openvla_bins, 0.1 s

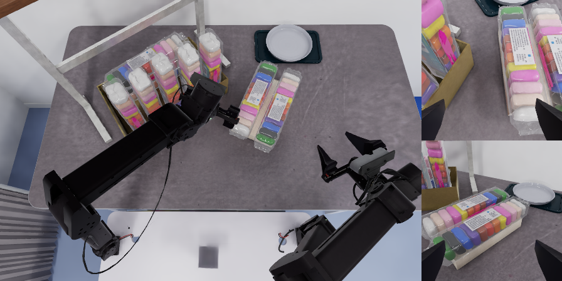R 329 6 685, -40 -72 57, 91 -40 14, 87. L 21 -108 743, 37 -34 86, 88 44 -20, 82. Camera 868, -1 -35 -94

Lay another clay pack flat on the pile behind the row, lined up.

128 128 128 128 128 128 254 141 132 145 123 123 127 239
